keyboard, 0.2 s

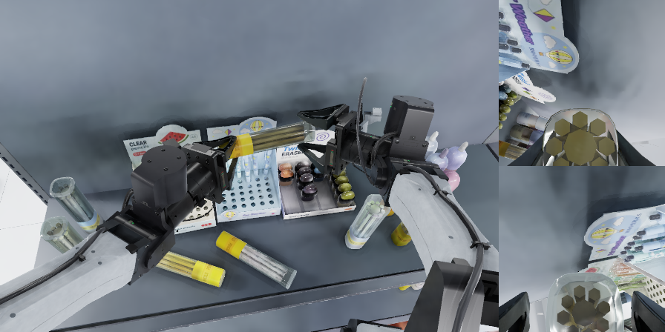R 106 466 421, -77 24 58, 8 96 -28, 68. L -34 470 379, 51 21 83, -7 -96 28, 34. Camera 708, 0 81 59, 100 0 0

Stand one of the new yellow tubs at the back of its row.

L> x34
